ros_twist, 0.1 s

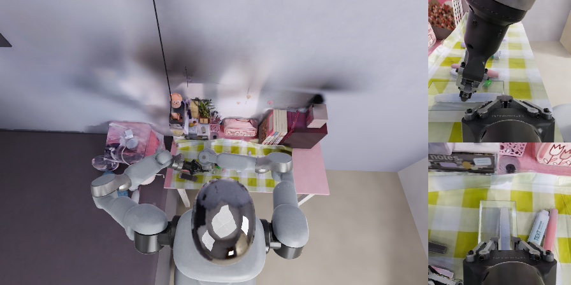R 495 54 30, 38 -5 -92, 3 -100 7, 24. L 414 70 41, 2 -82 -57, -100 -3 0, 1. Camera -94 15 1361, 47 2 -88, 4 -100 0

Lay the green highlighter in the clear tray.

right_twist: {linear: {x: 0.004, y: 0.014, z: 0.082}, angular: {x: 0.00, y: 0.00, z: 0.00}}
right_gripper: {position: 0.024}
left_twist: {linear: {x: 0.000, y: 0.000, z: 0.000}, angular: {x: 0.00, y: 0.00, z: 0.00}}
left_gripper: {position: 0.000}
